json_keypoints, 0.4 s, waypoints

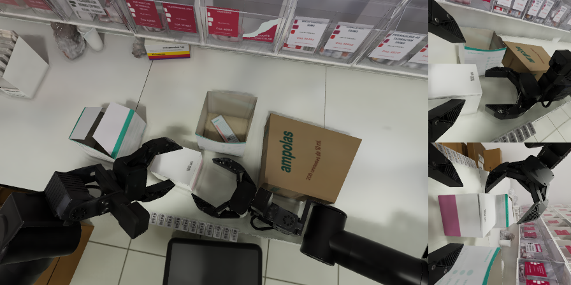R 330 60 57, 42 90 -14, 91 -42 0, 102. L 341 102 122, 47 -63 -61, -69 18 -71, 103. Camera 193 -1 704, 34 4 -94, 9 -100 -1
{"right": {"points": [279.3, -47.5, 73.6, 274.4, 86.0, 56.7, 385.0, 34.1, 56.7]}, "left": {"points": [284.5, 178.2, 195.4, 298.5, 112.9, 78.3, 383.0, 91.3, 165.0]}}

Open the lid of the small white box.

{"right": {"points": [279.4, -47.6, 73.7, 274.4, 86.0, 56.9, 385.4, 33.8, 57.0]}, "left": {"points": [315.9, 170.8, 238.4, 330.4, 105.0, 121.6, 414.8, 84.1, 208.7]}}
